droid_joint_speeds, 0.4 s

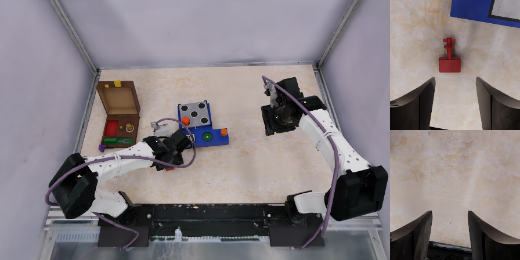R joints 13 76 67 -57 1 1, 274 -244 170, 39 9 -92, 22 -98 0, 44. L joints -49 78 45 -42 -25 -61, 198 149 64, 46 11 -88, 26 -97 2, 52. Camera -169 10 967, 49 4 -87, 0 -100 -4

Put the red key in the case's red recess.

[0.00, 0.00, 0.00, 0.00, 0.00, 0.00, 0.50, 0.03, 0.08, -0.10, 0.18, 0.02, 0.04, 0.41]
